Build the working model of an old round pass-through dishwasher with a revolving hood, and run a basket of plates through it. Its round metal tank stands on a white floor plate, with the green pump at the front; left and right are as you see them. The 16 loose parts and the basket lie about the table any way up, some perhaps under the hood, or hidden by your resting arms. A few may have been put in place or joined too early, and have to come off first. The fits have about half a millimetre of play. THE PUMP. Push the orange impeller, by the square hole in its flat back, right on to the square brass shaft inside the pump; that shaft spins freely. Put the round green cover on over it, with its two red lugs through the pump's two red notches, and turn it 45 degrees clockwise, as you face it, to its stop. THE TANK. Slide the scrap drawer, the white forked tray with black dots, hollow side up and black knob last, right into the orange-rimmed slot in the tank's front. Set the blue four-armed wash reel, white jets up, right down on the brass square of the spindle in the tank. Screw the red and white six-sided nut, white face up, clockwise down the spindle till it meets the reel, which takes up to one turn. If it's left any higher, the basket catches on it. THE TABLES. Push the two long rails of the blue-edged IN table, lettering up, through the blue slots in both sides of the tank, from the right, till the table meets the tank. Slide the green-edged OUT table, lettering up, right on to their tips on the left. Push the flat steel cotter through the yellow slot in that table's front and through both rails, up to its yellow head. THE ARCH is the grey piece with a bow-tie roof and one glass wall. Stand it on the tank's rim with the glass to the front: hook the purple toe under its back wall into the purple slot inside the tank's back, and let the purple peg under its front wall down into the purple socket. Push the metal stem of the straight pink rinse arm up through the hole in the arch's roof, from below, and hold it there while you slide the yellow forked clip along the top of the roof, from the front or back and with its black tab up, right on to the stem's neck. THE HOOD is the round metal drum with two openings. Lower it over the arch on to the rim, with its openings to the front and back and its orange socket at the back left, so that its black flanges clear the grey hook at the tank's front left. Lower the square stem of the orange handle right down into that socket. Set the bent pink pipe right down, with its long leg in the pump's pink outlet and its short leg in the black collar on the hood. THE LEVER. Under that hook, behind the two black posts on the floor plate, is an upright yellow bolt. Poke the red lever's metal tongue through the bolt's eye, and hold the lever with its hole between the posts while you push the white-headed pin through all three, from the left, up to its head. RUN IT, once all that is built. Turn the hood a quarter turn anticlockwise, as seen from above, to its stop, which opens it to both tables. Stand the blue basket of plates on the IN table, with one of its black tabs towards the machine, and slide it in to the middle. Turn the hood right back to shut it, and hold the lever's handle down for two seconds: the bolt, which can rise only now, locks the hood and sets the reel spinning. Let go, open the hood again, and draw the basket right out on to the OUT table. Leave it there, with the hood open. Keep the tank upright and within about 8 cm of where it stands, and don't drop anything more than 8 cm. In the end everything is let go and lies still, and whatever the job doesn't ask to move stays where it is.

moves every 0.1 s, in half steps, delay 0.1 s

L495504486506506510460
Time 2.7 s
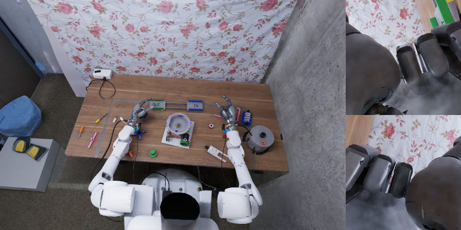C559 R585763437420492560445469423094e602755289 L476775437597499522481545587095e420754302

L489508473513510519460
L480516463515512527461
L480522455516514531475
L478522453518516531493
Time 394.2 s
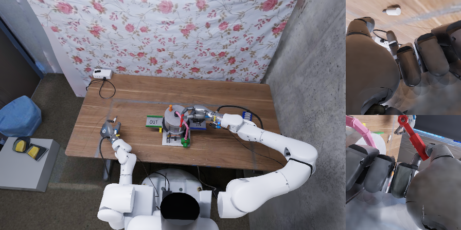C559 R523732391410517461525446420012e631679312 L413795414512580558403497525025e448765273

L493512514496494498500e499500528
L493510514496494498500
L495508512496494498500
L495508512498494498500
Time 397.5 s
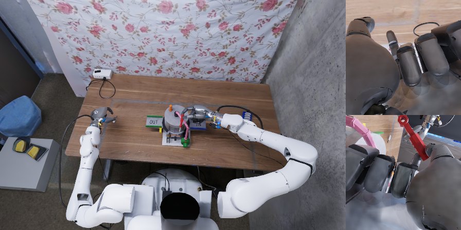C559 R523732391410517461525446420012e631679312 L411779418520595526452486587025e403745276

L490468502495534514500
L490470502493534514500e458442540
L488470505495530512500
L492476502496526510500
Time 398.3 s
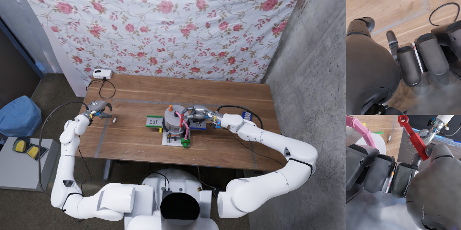C559 R523732391410517461525446420012e631679312 L410771418515598514485488598025e393731287

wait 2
L500510500502488496500
L500518500506478492500
L506530494506470490500
L506532494505466488500
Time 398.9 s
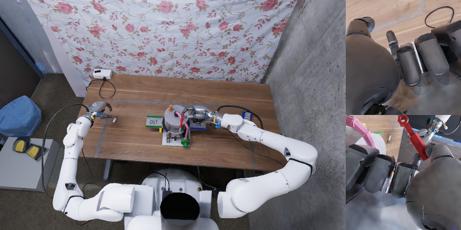C559 R523732391410517461525446420012e631679312 L409773419516597518474487596025e395735284

L508530494505468488500
L508530496505468488500
L510532496505466488500
L512534495505466486500
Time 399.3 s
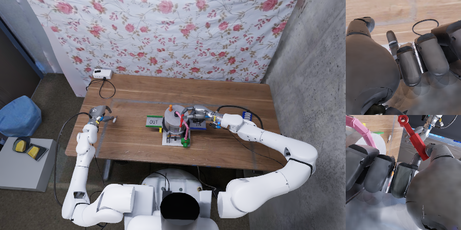C559 R523732391410517461525446420012e631679312 L409778419518595526453485587025e401743277

L512532495507468486500
L510532498507468488500
L510532498505466488500
L512530499505466486500
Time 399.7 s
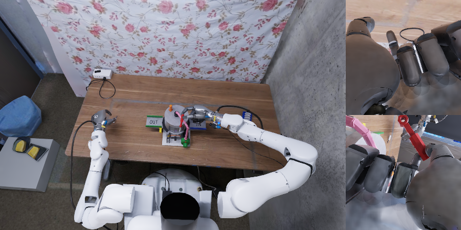C559 R523732391410517461525446420012e631679312 L409784419518592535432486572025e411752273

L512526501507468486500
L510526502507468486500
L510526504507466488500
L510528504507468488500
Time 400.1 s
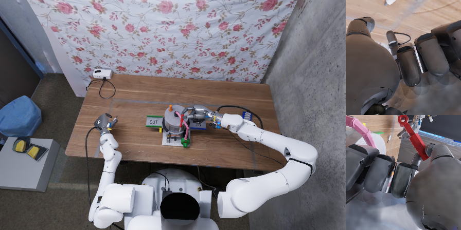C559 R523732391410517461525446420012e631679312 L409790419516588545413491549025e425760275

L510520502504480490500
L504516500502482492500
L498512502504480494500
L506516502504482494500
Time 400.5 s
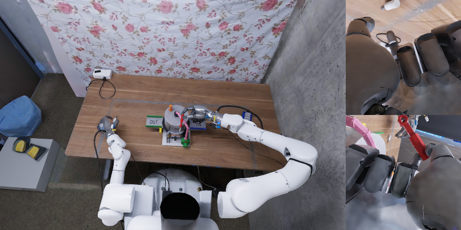C559 R523732391410517461525446420012e631679312 L410794419514586550406495534025e436764278

L504512502504486496500
L502512502504486494500
L500514500502484494500
L500516500502482494500
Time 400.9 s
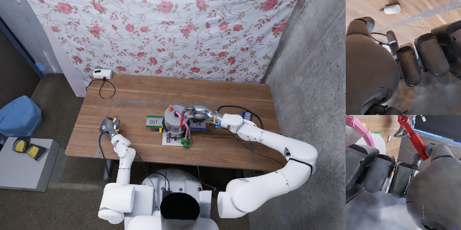C559 R523732391410517461525446420012e631679312 L411797419511584553403498523025e444765281

L500508500502488496500
L502504500
hold
Le492500498
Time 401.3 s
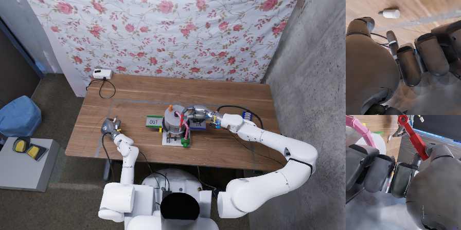C559 R523732391410517461525446420012e631679312 L411798419510583555402500517025e448765283

Le492500498
hold
hold
hold
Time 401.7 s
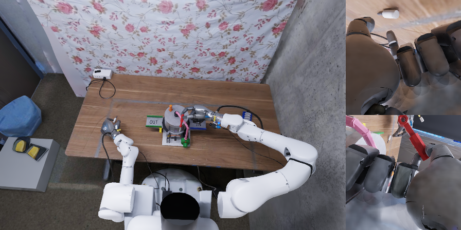C559 R523732391410517461525446420012e631679312 L411799419510583555401500517025e446765283

L506490500498512504500
L512482499496524508500
L514476495495530512500
L516476493493532512500
L518472493493534512500
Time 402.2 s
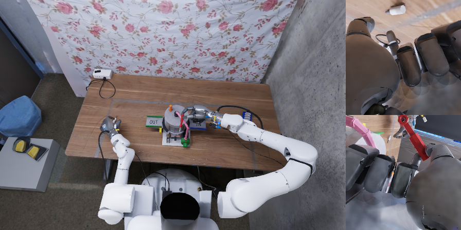C559 R523732391410517461525446420012e631679312 L414795420514585550406496533025e437764279

L516472495495536514500
L514472495495534514500
L512474493493534514500
L514472495493534512500
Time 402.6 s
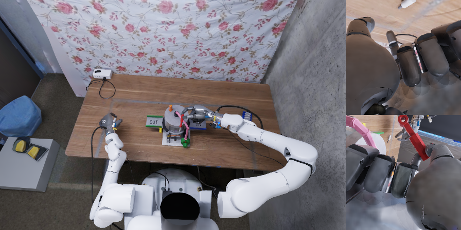C559 R523732391410517461525446420012e631679312 L418789419518589542418490556025e424759275

L512472495495534512500
L512472495495534514500
L510472496493534514500
L510472498493534514500
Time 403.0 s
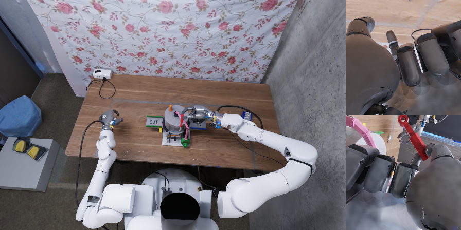C559 R523732391410517461525446420012e631679312 L422784419520592534433487573025e413753274

L508472498495532514500
L510474498495532512500
L510474498493534512500
L508470500493534514500e455450530
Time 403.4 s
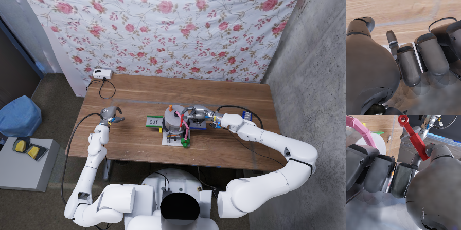C559 R523732391410517461525446420012e631679312 L427778418520595523458487590025e402744277

L506466504495532514500
L506472504497530512500
L506476504496526510500
L500486502496514506500
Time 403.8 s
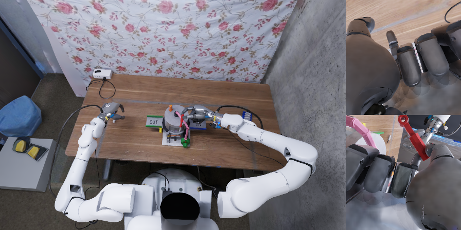C559 R523732391410517461525446420012e631679312 L429772417516597515481488597025e395736283

L498494502
hold
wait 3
L492510500502488496500
L488518501506476492500
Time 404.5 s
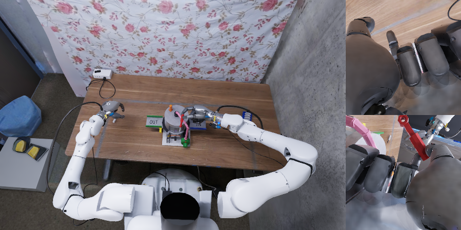C559 R523732391410517461525446420012e631679312 L429771418515598514486488598025e394733286

L488530497506470490500
L488532495505468488500
L488532495505466488500
L488534495505466488500
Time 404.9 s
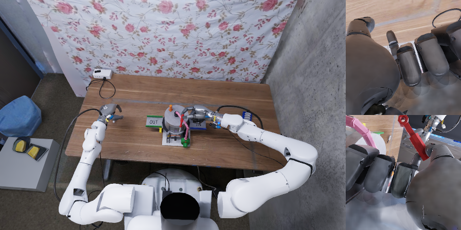C559 R523732391410517461525446420012e631679312 L425776419517596523462485591025e400741279

L490534494505466486500
L490534494505466486500
L490532496505466488500
L490532496505468488500
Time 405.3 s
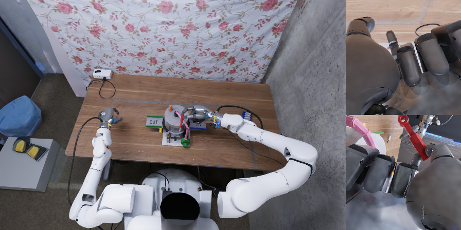C559 R523732391410517461525446420012e631679312 L421782418518593532438486577025e408750275

L492530500507468486500
L488528501507466486500
L488530501505466486500
L486530501505466488500
